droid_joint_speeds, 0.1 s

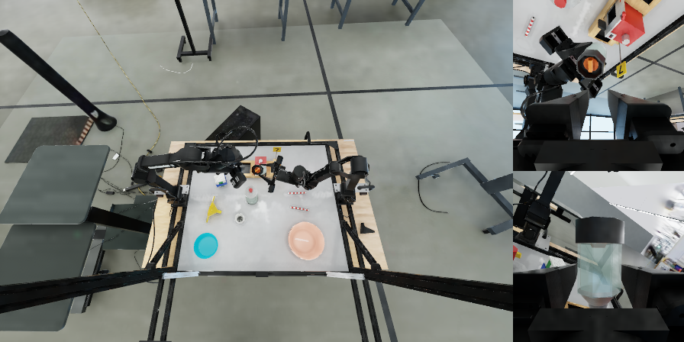R joints -9 103 35 73 7 148, 95 -1 200, 28 96 7, 81 -27 52, 48. L joints 1 87 96 -61 -19 -23, 58 82 316, 33 -59 -74, 87 49 0, 21. Camera -295 0 1026, 42 2 -91, 0 -100 -3

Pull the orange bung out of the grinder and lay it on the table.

[0.00, 0.00, 0.00, 0.00, 0.00, 0.00, 0.92, -0.01, 0.92, 0.73, -0.45, -0.14, -0.10, 0.75]
